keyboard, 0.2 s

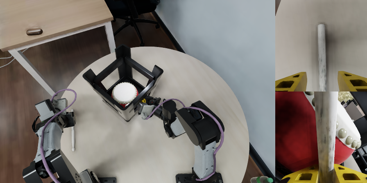R -5 802 412, -78 14 61, 32 -75 58, 13. L -360 806 318, -11 86 50, 98 0 20, 34. Camera 889, -2 87 50, 100 2 0

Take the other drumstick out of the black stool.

R> a1 r5 s1 k3 e1 j4 x13
